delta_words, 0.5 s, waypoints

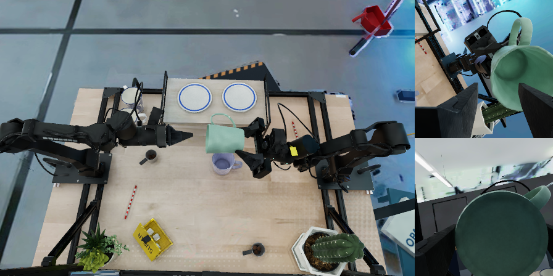R 90 695 295, -90 -44 9, 0 19 98, 73. L -53 709 319, 100 5 6, 7 -90 -42, 35. Camera 1026, 0 92 40, 100 0 0

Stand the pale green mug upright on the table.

R left 1 down 1 away 2 tipaway 1 tipleft 3 close 41 L right 1 up 3 near 1 tipright 1 open 1
